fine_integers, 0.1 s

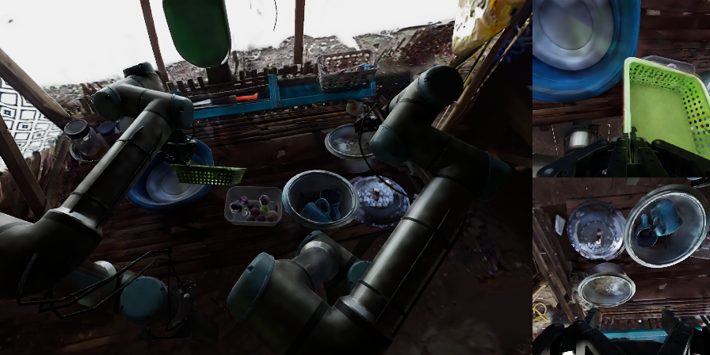R 372 -365 414, 46 0 -89, -1 100 0, 88. L 361 201 300, -42 -23 -87, 13 -97 20, 4. Camera -175 -25 1037, 55 -2 -83, -6 -100 -2
37218,-36459,41365,-182,26670,24,8759,36107,20142,29974,28398,1164,-6580,393

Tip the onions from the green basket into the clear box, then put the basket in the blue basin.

37217,-36459,41366,-182,26670,24,8760,42036,30015,28631,28482,969,-367,0
